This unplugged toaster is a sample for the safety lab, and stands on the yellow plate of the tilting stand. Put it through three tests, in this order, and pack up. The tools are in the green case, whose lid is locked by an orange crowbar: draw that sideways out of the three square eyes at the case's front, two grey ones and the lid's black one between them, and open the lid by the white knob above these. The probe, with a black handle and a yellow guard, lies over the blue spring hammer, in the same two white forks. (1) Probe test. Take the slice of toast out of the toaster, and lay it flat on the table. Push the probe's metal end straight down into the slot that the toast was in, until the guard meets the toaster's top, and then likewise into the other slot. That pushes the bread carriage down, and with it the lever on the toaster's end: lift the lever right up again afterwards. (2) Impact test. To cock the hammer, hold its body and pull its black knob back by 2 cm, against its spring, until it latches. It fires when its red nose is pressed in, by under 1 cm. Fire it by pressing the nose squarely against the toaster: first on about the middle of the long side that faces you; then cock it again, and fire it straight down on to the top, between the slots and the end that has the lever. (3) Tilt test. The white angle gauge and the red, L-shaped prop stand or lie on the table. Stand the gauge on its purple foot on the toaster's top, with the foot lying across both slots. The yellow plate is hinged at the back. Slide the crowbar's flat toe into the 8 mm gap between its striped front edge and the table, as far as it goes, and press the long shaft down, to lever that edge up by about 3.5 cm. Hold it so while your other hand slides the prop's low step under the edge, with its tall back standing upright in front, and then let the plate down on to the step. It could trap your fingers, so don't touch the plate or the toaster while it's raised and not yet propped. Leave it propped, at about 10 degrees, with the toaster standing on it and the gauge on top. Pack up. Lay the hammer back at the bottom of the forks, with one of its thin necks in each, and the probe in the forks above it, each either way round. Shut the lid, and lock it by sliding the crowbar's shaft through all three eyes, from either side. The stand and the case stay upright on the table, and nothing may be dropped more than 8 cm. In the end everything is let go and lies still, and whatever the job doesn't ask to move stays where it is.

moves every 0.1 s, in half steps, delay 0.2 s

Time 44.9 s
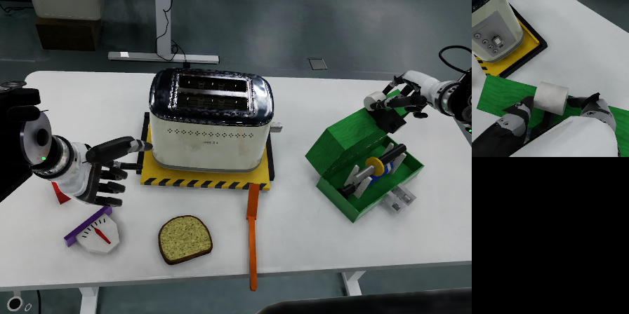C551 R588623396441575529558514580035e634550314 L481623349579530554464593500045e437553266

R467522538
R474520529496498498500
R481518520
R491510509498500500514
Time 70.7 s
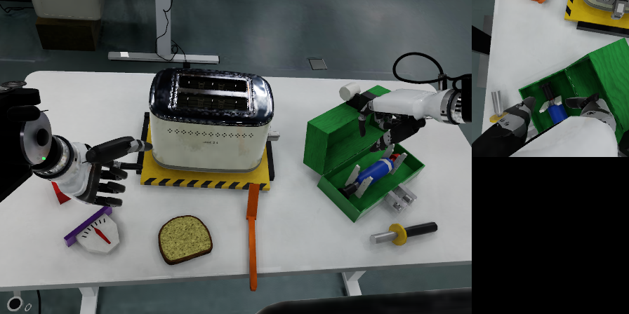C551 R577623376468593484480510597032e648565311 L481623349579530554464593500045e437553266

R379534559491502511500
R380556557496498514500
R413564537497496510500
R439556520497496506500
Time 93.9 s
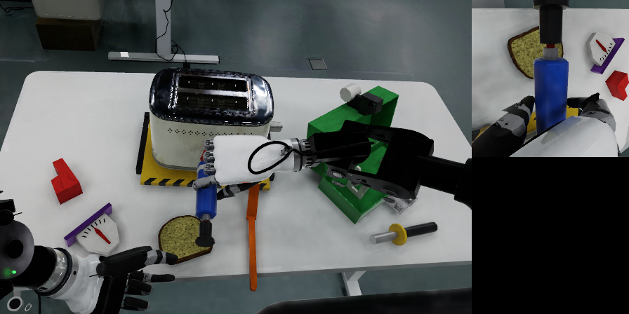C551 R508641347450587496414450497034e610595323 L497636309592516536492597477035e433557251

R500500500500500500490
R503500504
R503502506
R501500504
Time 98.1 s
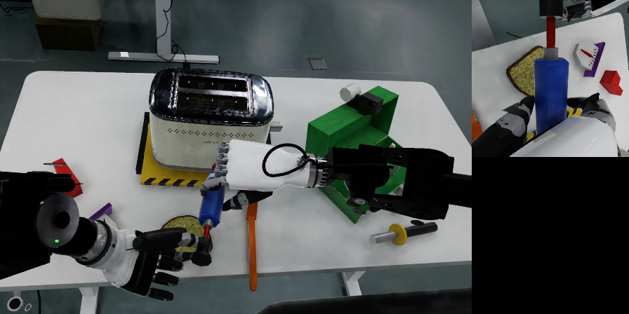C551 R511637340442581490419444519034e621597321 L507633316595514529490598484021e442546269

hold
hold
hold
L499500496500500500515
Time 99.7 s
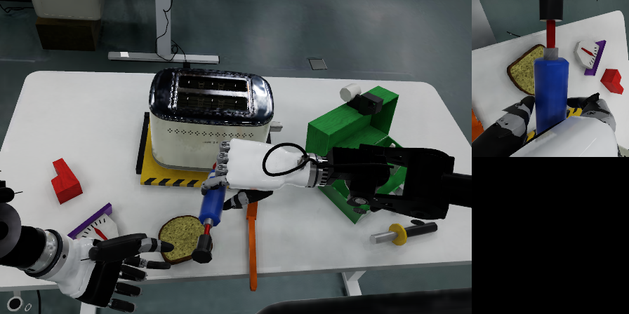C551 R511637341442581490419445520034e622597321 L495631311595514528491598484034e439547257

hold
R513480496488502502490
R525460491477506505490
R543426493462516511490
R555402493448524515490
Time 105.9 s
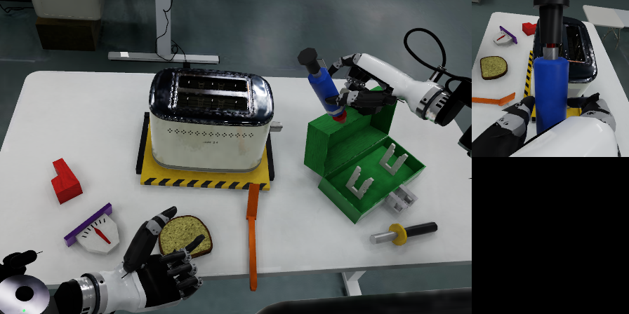C551 R563610378424565505490482598034e654592306 L500632326547472583566574488068e436563273

R606572491522474442490 L462518531476454455508
R602576503521476446490 L456522529476452455509e486550484
R599576513523474448490 L452526526475452457507e483550474
R591574526526474455490 L439532520473448458500
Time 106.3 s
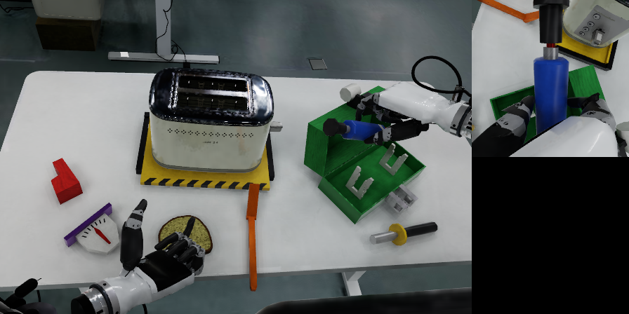C551 R584628374460591504461479590034e662584299 L493635333506478597589545505079e435572275

R584572533525476461490 L439532518473448458500
R548554520515488478490 L442534511473450458500
R511534507505496495490 L447534507473452460500
R496514501 L446536499471450460500e489528460
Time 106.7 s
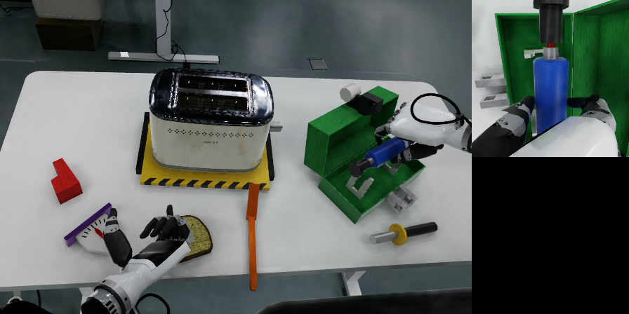C551 R601643379486598515442480579034e663583298 L479642338464502593592520535081e433580270

R496504499 L444534495473448460500e487532446
R494496501 L449530487478458469500
R496496501 L466520485485470478500
R496496501 L468518486484472480500
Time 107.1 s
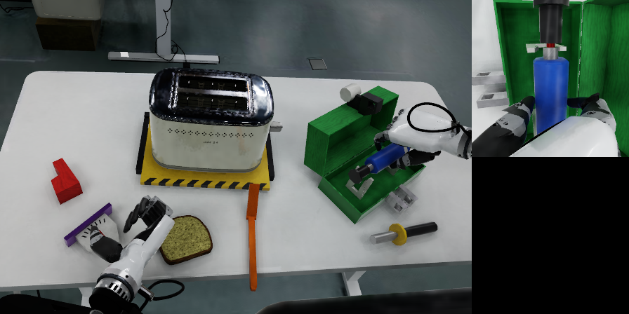C551 R601646379485598515442480579034e662585298 L470648338440531574579505561081e432586262

R496496501 L470518484484472480500
R496496501 L474518483486474480500
R496496501 L482518484486476480500
R498496502 L490512487491486489500
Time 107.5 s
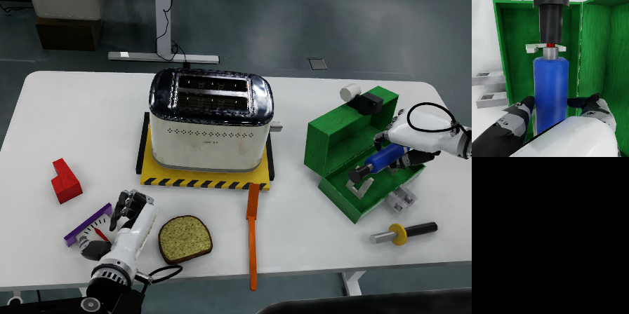C551 R601646379485598515442479578034e662585298 L464651336433546558566502575081e432593252

R498496502 L499506494499496496500
L502504496
hold
hold
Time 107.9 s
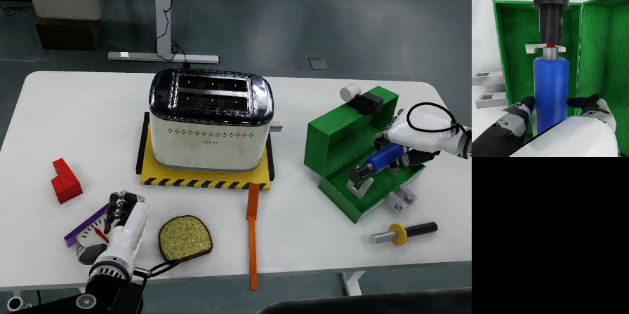C551 R601646379485598515441479578034e662585298 L463652335432551552561501579082e433597247

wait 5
R500504498
R500508498
R500510498
R502510498498498500490
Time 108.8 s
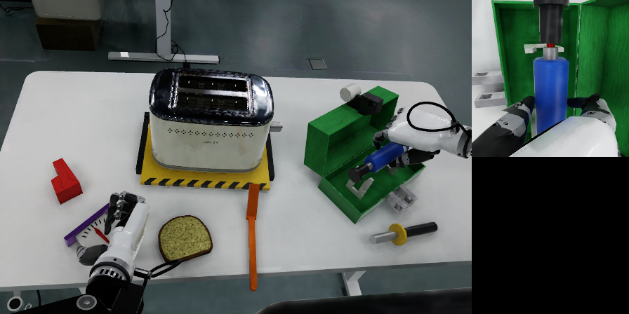C551 R600645380485598516441479578034e662585299 L463653334432552552561501579082e433597247

R502510496
R502512496
R502512496500498502490
R502512496
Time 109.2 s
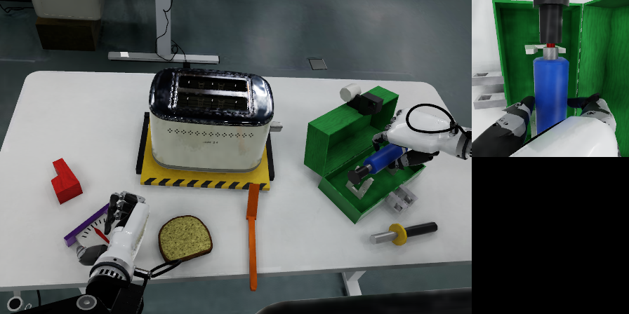C551 R600646379485598515440479577034e662585299 L463653334432552552561501579082e433597247

R502512496
R500512498
R502514498
R502514498
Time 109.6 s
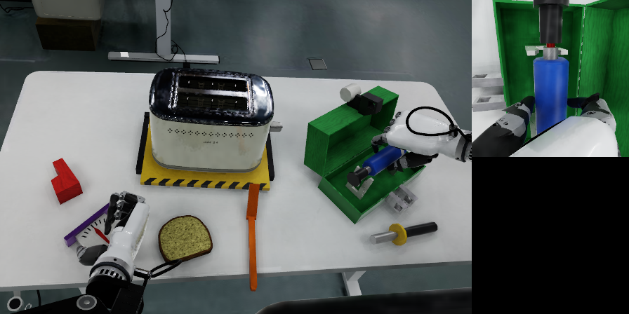C551 R600648379484597515440478577034e662586299 L463653334432552552561501579082e433597247

R502510498
R502510498
R502512498
R502514496
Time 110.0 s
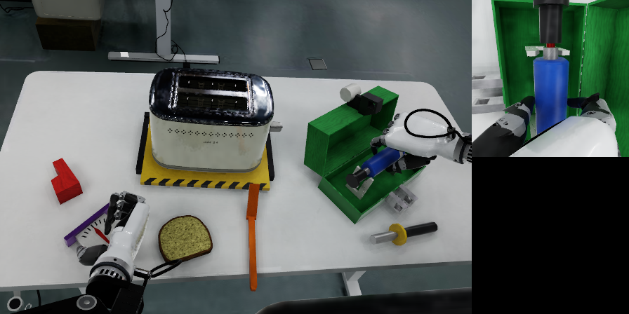C551 R600649379483597515440478577034e661587299 L463653334432552552561501579082e433597247

R502514496
R502512498
R502510498
R502512498
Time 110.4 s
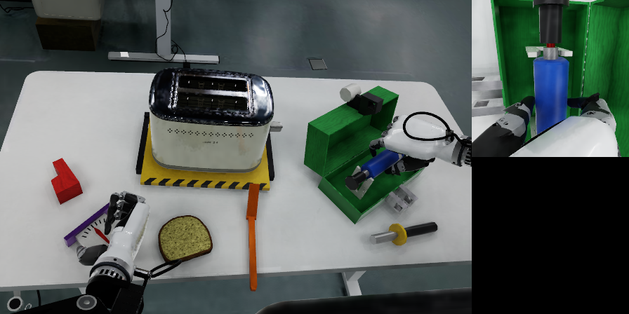C551 R600651379484597515440478577034e661588299 L463653334432552552561501579082e433597247

R502514498
R502514498
R502510498
R502510496
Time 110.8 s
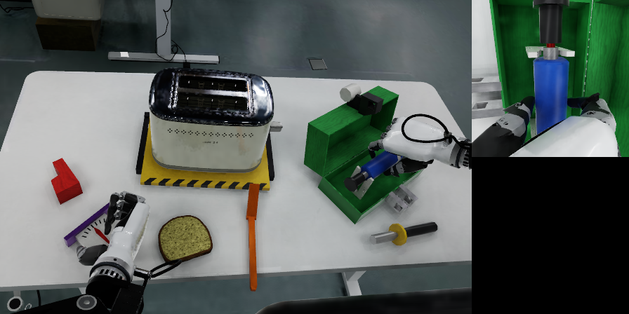C551 R600652379484597515440478577034e661588299 L463653334432552552561501579082e433597247

R500512498
R500514498
R502514498
R500500500500500500490
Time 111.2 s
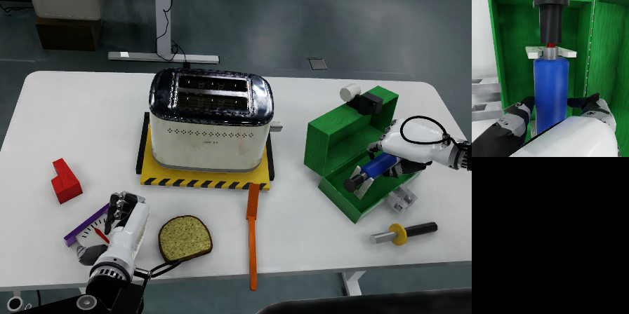C551 R600653380483597516440477577034e660589299 L463653334432552552561501579082e433597247

R500500500
hold
hold
hold
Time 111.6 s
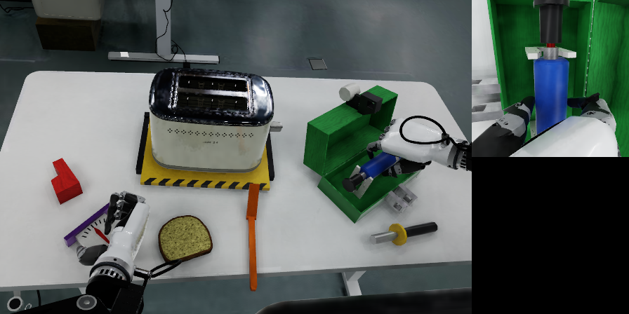C551 R600653380483597516440477576034e660589300 L463653334432552552561501579082e433597247

R502506498
R500510498500500502490
R500512498
R500500500
R500500500500500500490
hold
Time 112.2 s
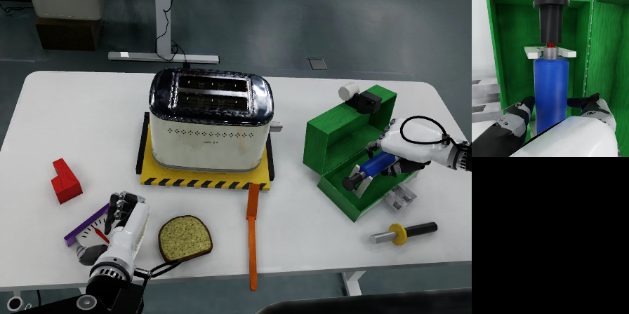C551 R600654380483597516440477576034e660589300 L463653334432552552561501579082e433597247

hold
hold
hold
R502500496
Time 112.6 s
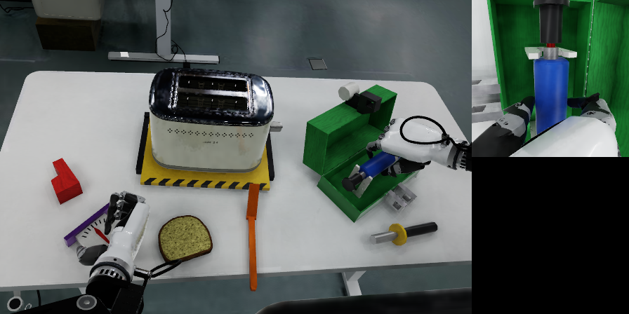C551 R600653380482597516440476576034e660589300 L463653334432552552561501579082e433597247

R503500494
R502504496
R504506499
R502510498
R502512498
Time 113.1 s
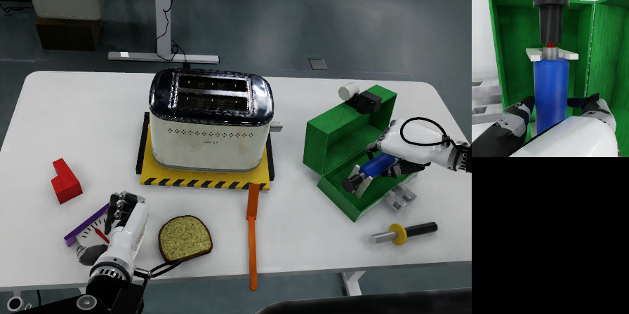C551 R600654380482597517440475576034e660590299 L463653334432552552561501579082e433597247

R502512498
R502512498
R502514498
R500512498
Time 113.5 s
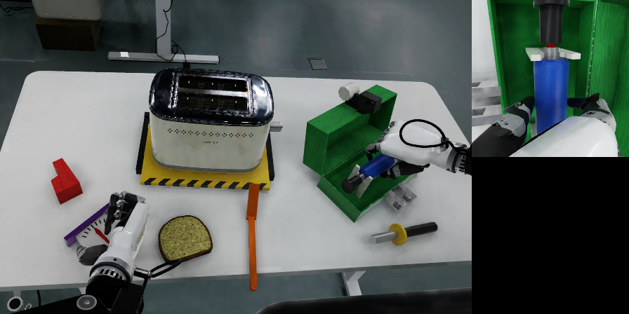C551 R600655380482597517440475576034e660590299 L463653334432552552561501579082e433597247

R501512496
R500512498
R502512498
R500512498
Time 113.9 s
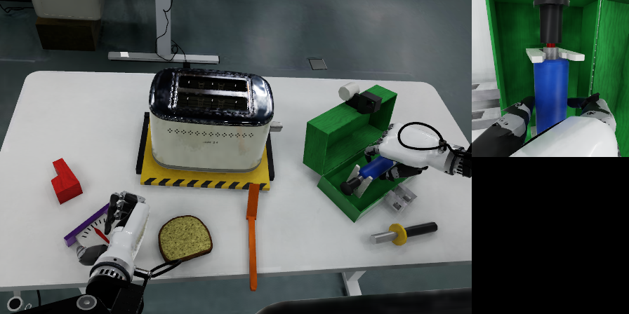C551 R600657380482597517440475576034e660591300 L463653334432552552561501579082e433597247

R500512498
R500512498
R500512498
R500512498
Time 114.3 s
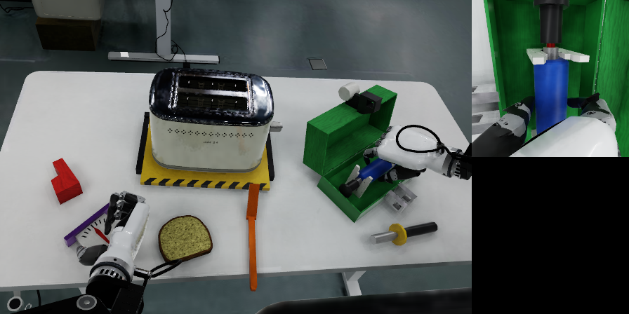C551 R600659380482597517440475576034e659592300 L463653334432552552561501579082e433597247

R500510498
R502510498
R502512498
R500512498
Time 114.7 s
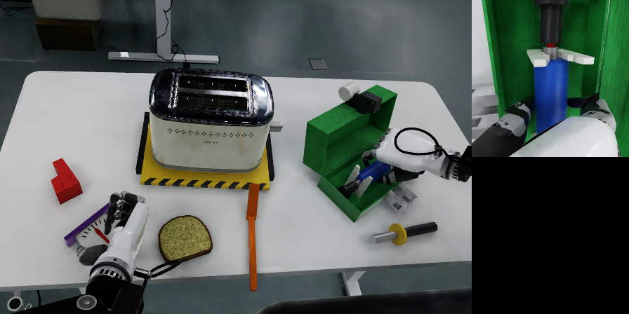C551 R600660380482597517440475576034e659593300 L463653334432552552561501579082e433597247

R500512498
R500512498
R500512498
R500510498
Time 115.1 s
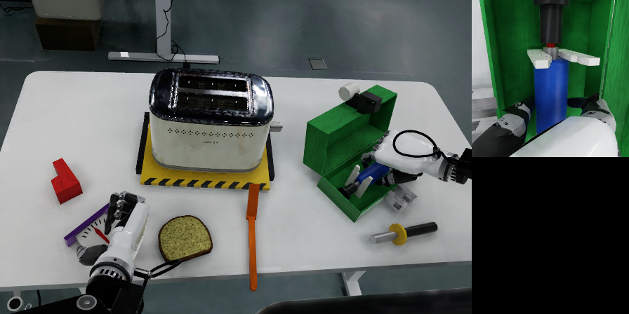C551 R600662380482597517440475576034e658594300 L463653334432552552561501579082e433597247

R500506498e497494506
R501506496e499492506
R500500500500500500490
hold
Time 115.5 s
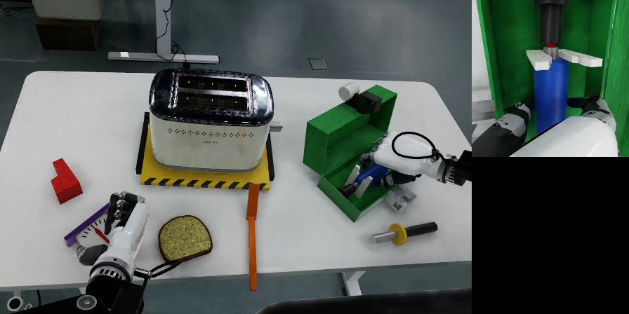C551 R600663380481597518440475576034e658594301 L463653334432552552561501579082e433597247

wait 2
R500502498500500500514 L496510503
R500502498500500500509 L491520507
R500500498498500500506 L480538512
R500500498 L476550515e517542480
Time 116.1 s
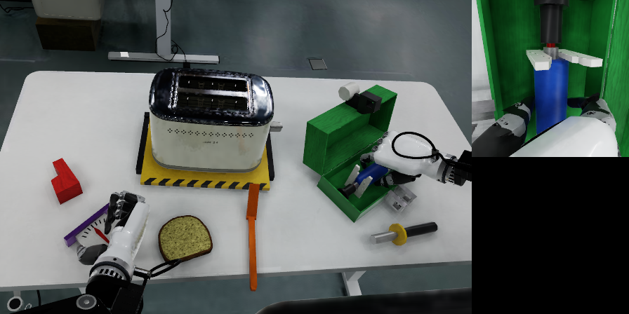C551 R600663380481597518440474576034e658594301 L462654335432551552561501579082e433599247

L479544509e519544474
L484536502
R500502500500500500510 L498524500498498498483
R500502500500500500510 L507516495500500500483
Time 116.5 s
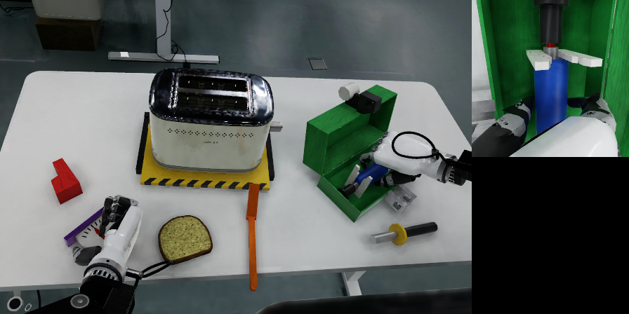C551 R600663380481597517440475576034e658594301 L458662338432552552561501579082e436605244

R500502500500500500506 L507508495500500500478e512520483
L501506496498500500486e510516483
L498504498498498500490
L498504498498500500490
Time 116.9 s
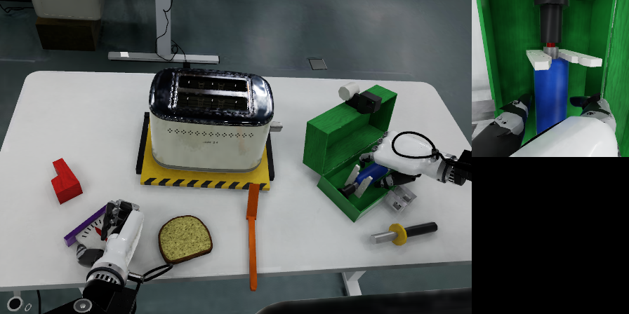C551 R600663380481597517440475576042e658594301 L459664337432551552561501579066e437608243

L500504498500500500490
L498504498
L498504498
L498504498
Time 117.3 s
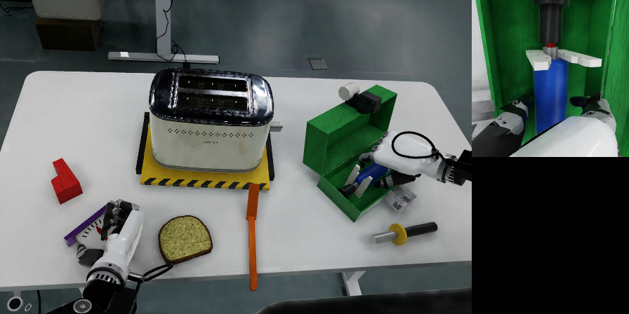C551 R600663380481597517440475576042e658594301 L459664337432551552561501579066e438608242

L498504498
L498488498
L498472498
L498458502
L498456502e501496480
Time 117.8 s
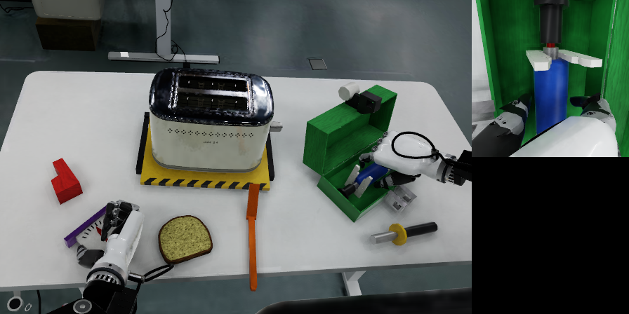C551 R600663380481597517440475576042e658594301 L459662337432552552561501579065e437608241

L498472502e507506481
L500492500
hold
hold
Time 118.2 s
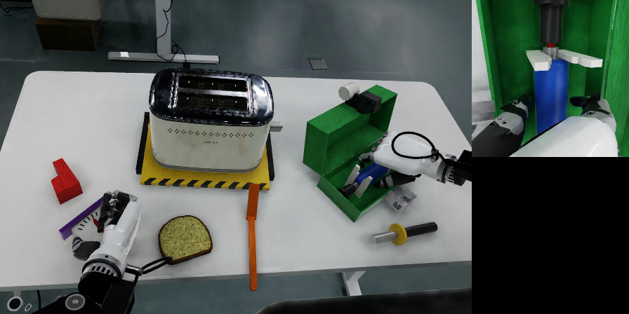C551 R600663380481597517440475576042e658594301 L459657337432552551561502579065e437606239

hold
R500484500 L503478504509504509490
R500466500 L507460505518508520490
R504432502 L513440506529514538490
R505408505 L513422506538518551490
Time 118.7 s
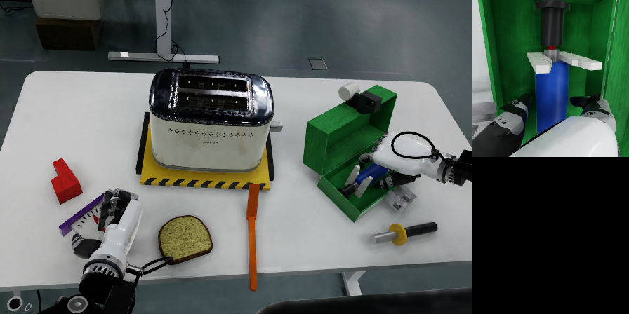C551 R599661379481597516440475576042e659591300 L460652338430543557563500578065e437606239

R525426479496508498500 L517428506537520557490
R543456449489516495500 L515434510537520561490e499502504
R562494423479524491494 L513446512532516563490e501504508
R570514410475530491494 L511452511530514562490
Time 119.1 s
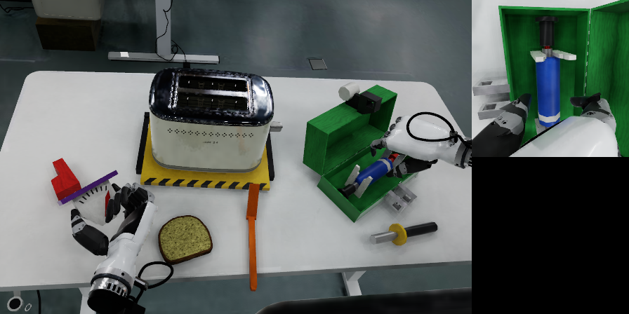C551 R602648374483598513444480580042e664583295 L463635340432492573573508568065e437606240

R573524402475530491500 L512454514530516562490
R573526401475528493500 L510456515530514564490
R560520425481522493500 L508460517528514566490
R543514451487514494500 L508460519528514566490
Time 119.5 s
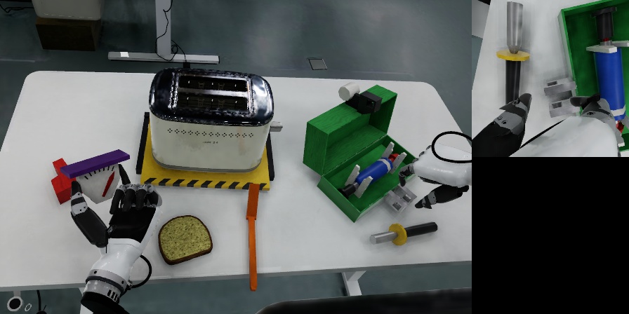C551 R615652355489599497461498592041e670575285 L466625343455448573572528564065e436606243

R521506477492508497500 L507462521528512568490
R509500493 L507464523528512568490
L507464527528512568490
L508464529528512568490
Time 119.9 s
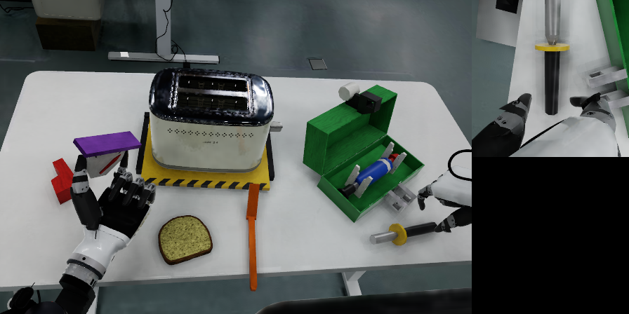C551 R620654349491599491467505594041e671571280 L469617347497421561560548564065e435604247

L508464529530514568490
L508464529530514568490
L510464532530512568490
L512464534530512568490
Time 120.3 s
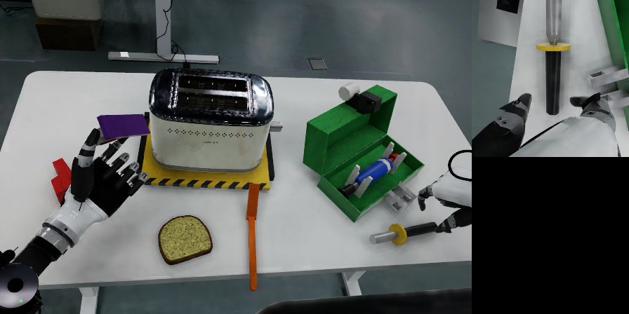C551 R620654348491599491468505594041e671571280 L473611352544421542540559570065e434600254

L511466538528514566490
L513466538530514566490
L517466540532514565490
L519466541530514564490
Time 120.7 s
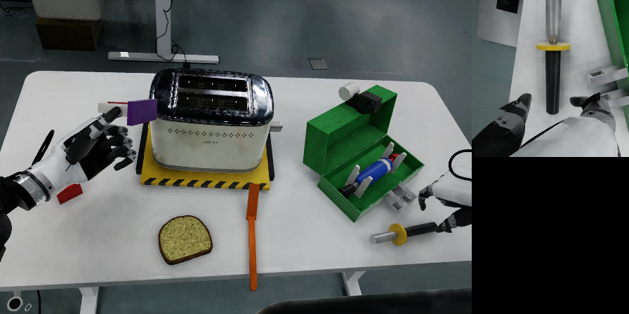C551 R620654349491599491468505594041e671571280 L478606359583448521517559579065e434596262

L527468544530516564490
L531468544530518562490
L536474547530518562490
L538478549532518563490
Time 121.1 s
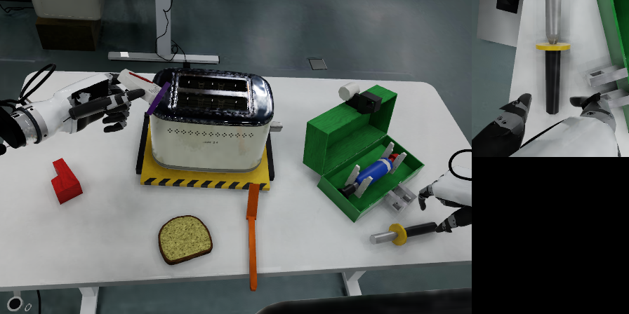C551 R620654349491599491468505594041e671571280 L483602367600492503501546589065e436591273

L546482552533518561490
L552488553532518563490
L561498558532518563490
L566508565532518563490
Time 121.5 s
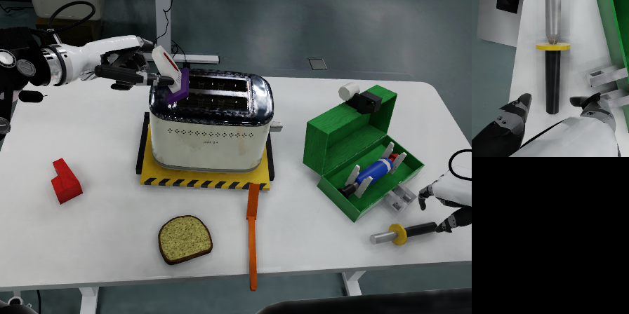C551 R620654349491599491468505594041e671571280 L492602377591541494496524597065e442585286

L565530561526514552490
L562544554523510541490
L535542529511506524490
L515528506501504504490
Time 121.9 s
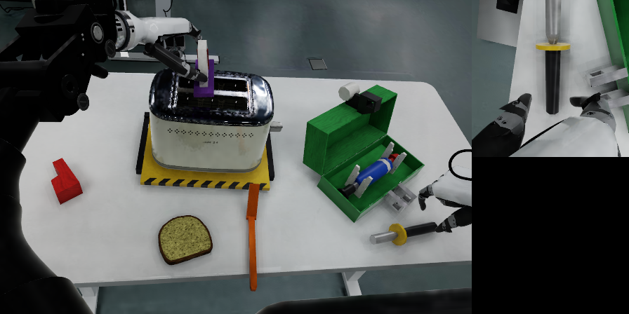C551 R620654349491599491468505594041e671571280 L503609390566575499499502600065e451580297

L498514504
L498508500
hold
hold
